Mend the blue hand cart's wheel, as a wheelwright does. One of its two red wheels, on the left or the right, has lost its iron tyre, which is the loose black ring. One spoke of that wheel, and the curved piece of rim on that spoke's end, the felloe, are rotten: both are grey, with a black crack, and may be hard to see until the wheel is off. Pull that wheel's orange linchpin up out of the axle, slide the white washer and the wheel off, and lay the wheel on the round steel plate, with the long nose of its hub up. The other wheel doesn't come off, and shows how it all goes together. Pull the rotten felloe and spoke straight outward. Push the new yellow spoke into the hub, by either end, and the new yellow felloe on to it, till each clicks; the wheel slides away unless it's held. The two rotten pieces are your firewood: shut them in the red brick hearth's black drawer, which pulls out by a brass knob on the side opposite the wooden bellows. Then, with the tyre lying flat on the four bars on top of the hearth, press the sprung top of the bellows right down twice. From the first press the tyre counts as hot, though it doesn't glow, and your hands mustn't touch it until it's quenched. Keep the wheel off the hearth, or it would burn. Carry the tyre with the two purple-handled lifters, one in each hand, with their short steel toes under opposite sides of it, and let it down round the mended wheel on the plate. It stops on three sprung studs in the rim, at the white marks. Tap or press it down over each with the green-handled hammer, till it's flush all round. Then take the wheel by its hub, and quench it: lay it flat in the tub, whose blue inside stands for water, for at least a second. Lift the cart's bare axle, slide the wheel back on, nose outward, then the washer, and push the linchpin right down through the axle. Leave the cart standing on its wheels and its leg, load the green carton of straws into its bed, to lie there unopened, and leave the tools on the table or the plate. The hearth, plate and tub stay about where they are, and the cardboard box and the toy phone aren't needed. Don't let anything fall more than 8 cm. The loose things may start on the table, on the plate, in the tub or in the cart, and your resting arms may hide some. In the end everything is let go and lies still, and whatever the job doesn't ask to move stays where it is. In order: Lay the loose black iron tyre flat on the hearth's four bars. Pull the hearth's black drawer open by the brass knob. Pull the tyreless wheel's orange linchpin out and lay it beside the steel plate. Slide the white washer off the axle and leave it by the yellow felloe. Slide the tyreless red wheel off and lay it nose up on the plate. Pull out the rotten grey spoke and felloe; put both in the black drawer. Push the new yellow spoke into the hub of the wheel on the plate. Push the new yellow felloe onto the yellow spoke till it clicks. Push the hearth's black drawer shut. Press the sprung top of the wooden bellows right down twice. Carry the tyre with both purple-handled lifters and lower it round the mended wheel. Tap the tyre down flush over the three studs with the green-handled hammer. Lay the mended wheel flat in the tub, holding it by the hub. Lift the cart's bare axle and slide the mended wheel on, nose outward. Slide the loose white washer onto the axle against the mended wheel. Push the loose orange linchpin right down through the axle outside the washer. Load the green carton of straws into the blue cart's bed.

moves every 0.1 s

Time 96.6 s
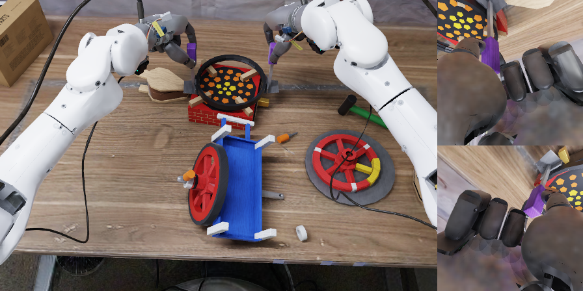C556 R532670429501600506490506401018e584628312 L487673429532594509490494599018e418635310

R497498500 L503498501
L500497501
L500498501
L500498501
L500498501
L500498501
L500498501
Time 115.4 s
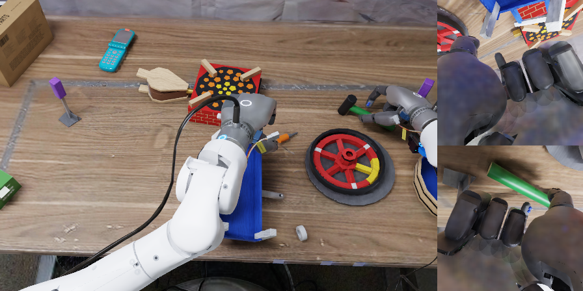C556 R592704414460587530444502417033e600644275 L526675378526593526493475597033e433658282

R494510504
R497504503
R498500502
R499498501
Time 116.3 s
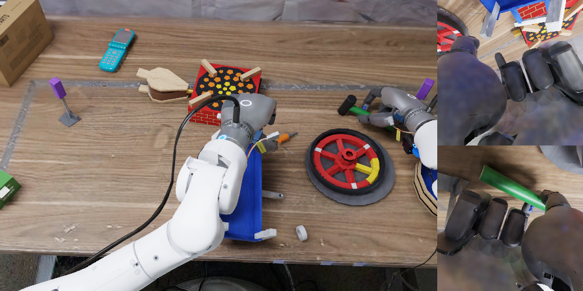C556 R591706415459586530444502417015e599645277 L526675378526593526493475597033e433658282

R501500500500500500487
R501500500500500500487
R500500500500500500487
R501486500
R501471500
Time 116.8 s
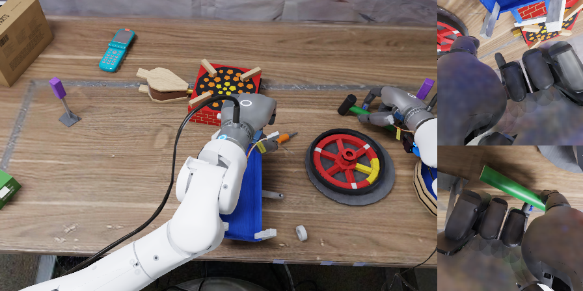C556 R590703415459587529444501417015e600644276 L526675378526593526493475597033e433658282

R502461497500498494490
R503462493498495487490
R501472488497493481490
R500481486496492478490
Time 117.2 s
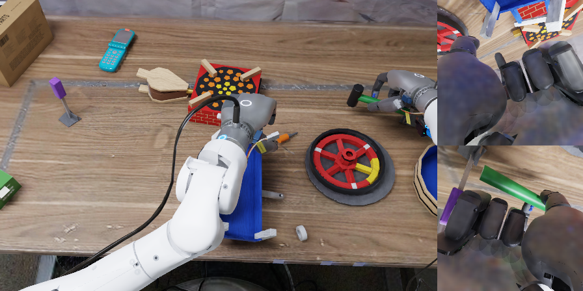C556 R592691411476594523450508414015e606639274 L526675378526593526493475597033e433658282

R497489483494491477490
R498489484495491477490
R498486486496491477490
R498487485495491477490
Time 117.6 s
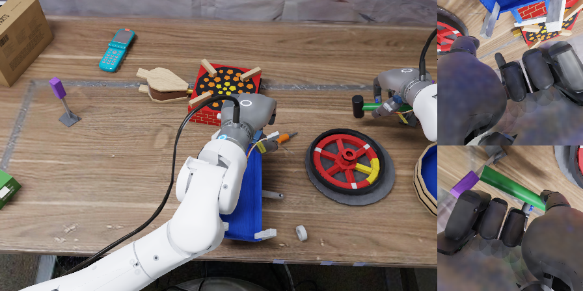C556 R592687404507599512465514408015e611633274 L526675378526593526493475597033e433658282

R497487486495491477490
R498487486495491477490
R497487486495491477490
R497487486495490477490
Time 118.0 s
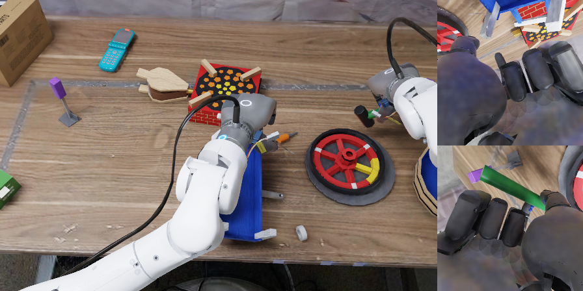C556 R592683398538592507481515403015e614628277 L526675378526593526493475597033e433658282

R497488487495491478490
R498489487495492479490
R497494490496493483490
R498499492497494487490
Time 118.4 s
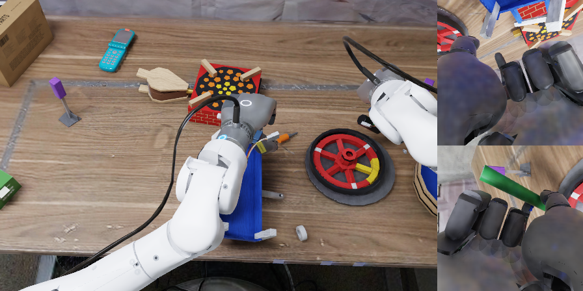C556 R591680393561579506495511401015e615625280 L526675378526593526493475597033e433658282

R499508495498497493490
R499513498
R500510500e500498502
R501505500e502496502
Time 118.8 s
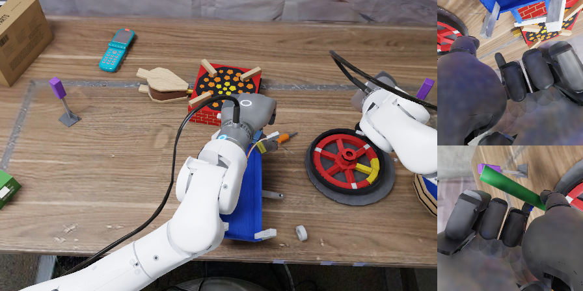C556 R590684392564577506497510401015e614626281 L526675378526593526493475597033e433658282

R502499501
R502498501
hold
hold
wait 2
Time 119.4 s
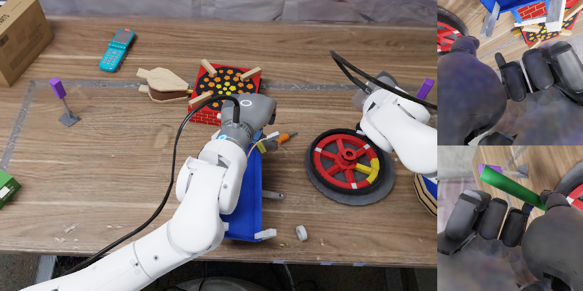C556 R591684392564576506497510401015e614625281 L526675378526593526493475597033e433658282

hold
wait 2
R502506500501500498490
R504514499502499497490
R502518497
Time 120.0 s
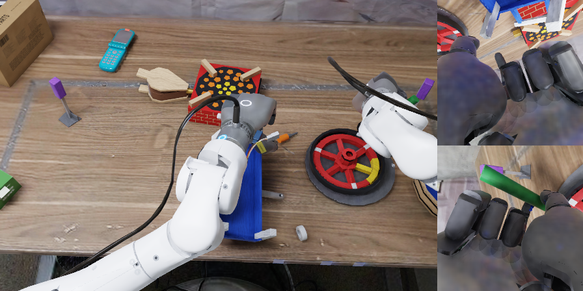C556 R592686393566575508498512401015e614626280 L526675378526593526493475597033e433658282

R501517496
R500513499
R500512499
R499509498
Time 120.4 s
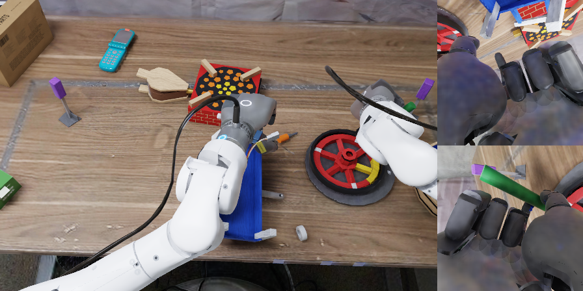C556 R592690393566574508498512401015e614627280 L526675378526593526493475597033e433658282

R499506498
R495491498499499500490
R491479498499497500490
R473479500501488500490
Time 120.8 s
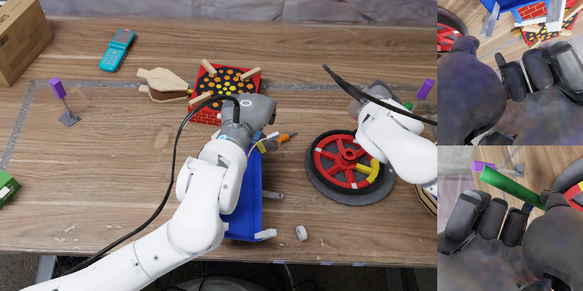C556 R589687392566575510503511401015e614626280 L526675378526593526493475597033e433658282

R457485500502481500490
R448494495500478500490
R448496493499478499490
R451495494500479499490
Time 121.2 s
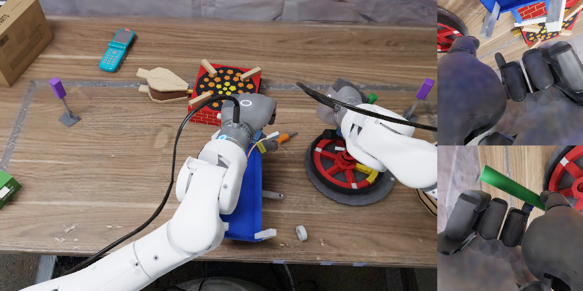C556 R568684391560575529532511406015e616624280 L526675378526593526493475597033e433658282

R453494496500480500490
R470505497500487500490
R483514499500493500490
R493519498499497500490
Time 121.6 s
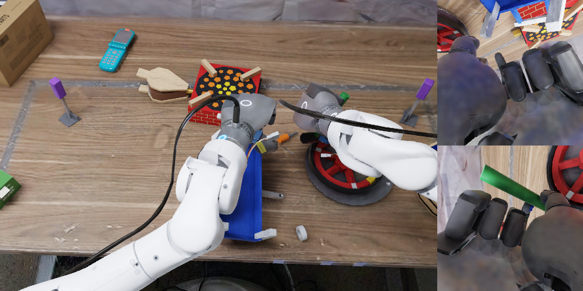C556 R557685390554574539547512413015e615624281 L526675378526593526493475597033e433658282

R497518497
R500514499
R500513499
R500509499
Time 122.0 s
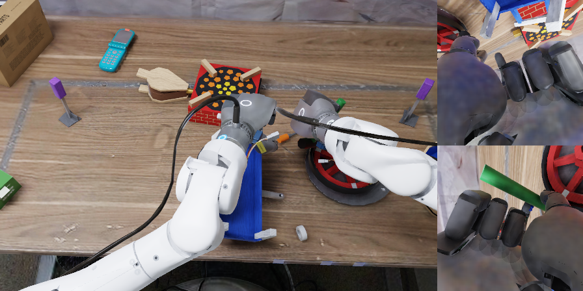C556 R557690390554575540548512413015e614626280 L526675378526593526493475597033e433658282

R500506498
R501492495
R503480493499500499490
R515480480498501497490
